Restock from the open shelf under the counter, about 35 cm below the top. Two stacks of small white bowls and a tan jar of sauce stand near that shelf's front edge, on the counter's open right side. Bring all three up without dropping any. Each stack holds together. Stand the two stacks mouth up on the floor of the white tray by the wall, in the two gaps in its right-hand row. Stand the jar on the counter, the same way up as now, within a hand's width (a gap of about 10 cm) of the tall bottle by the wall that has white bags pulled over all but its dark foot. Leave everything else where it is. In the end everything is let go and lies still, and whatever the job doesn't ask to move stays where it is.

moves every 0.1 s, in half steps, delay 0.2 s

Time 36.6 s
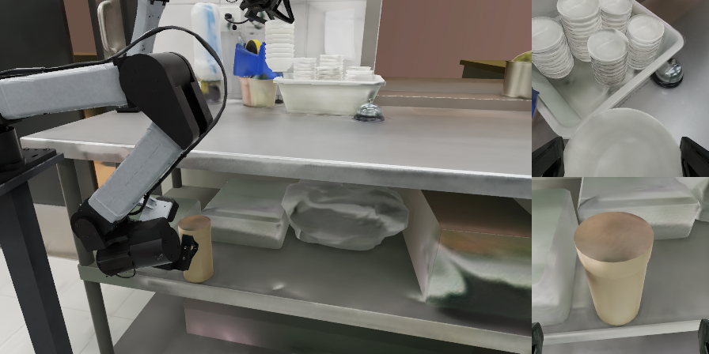C521 R455601416526541587596499471097 L515488492567562542557494418073

R496502501 L498496512511496497490
R496502501 L500488508506498495490
L501490504
L499494502
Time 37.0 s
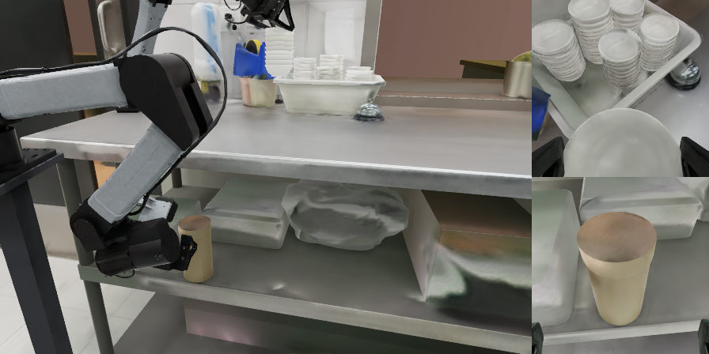C521 R455601416526541587596500472097 L515491494564559548559501420073

L500496500
hold
hold
hold
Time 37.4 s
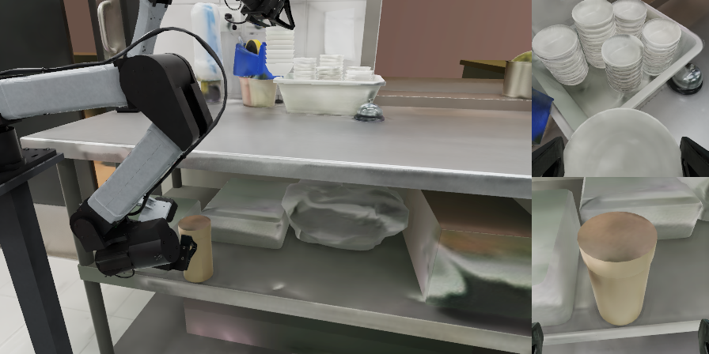C521 R454601416526541587596500472097 L515490494565558550560502420073

hold
hold
hold
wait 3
R508516515500492500500 L495524494
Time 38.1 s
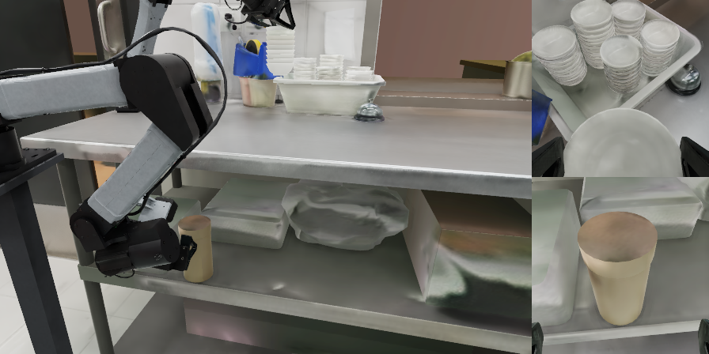C521 R454601416526541587596500472097 L515490494565558549560501420073

R516532530502482501500 L493548488
R529556549502470499500 L494578486
R532568560504462499500 L498590479
R524564570506464502500 L501592475494500494490
R509554578504470507500 L506586475490498491490
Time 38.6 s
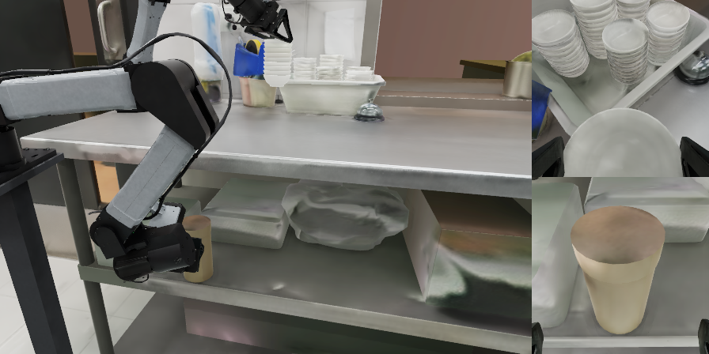C521 R458606421517540590598498482097 L514500494563559551559506420073

R496534576503482509500 L509566478491498489490
R496520574501492509500 L508554480491498489490
R508510555 L508540481492498491490
R524504543 L507534485495498494490
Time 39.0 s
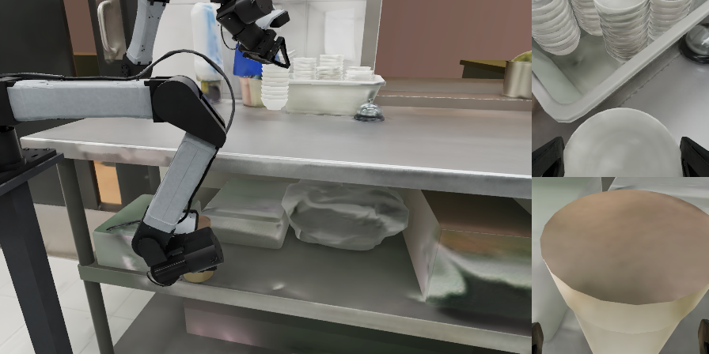C521 R458615434500538592600499500097 L513514493563559550559505419073

R527504529498506499500 L506526487
R527504521497506497500 L504528489
R527504515497506497500 L500528492
R526506512495506494500 L498530493
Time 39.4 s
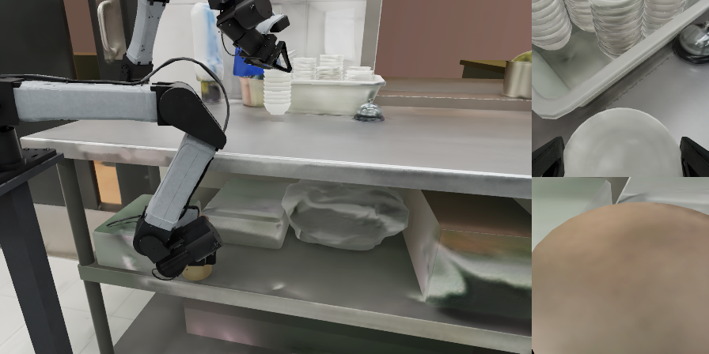C521 R457616441497537593600502502097 L514516492565558549559501419073

R522506509495506494500 L497528495501498502518
R521506506495506494500 L497528495501498502518
R520506504495506494500 L497528495503498503516
R520506502495506494500 L495530494
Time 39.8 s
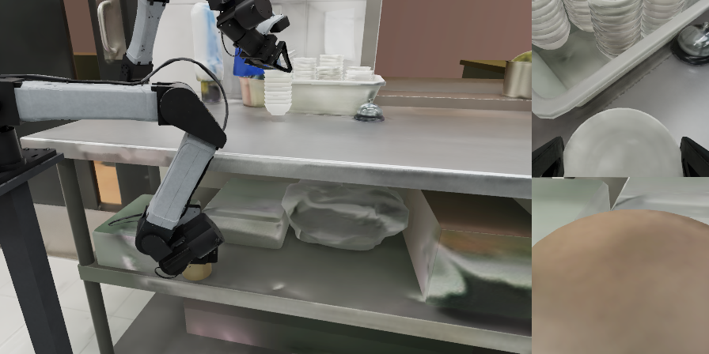C521 R458616442497537593600502502097 L514516492566558548559500420081

R520506502495506494500 L495532494502500507500
R520506504497506495500 L495530496502500507500
R518504503497504495500 L496538499502500507500
R512502502 L496540499
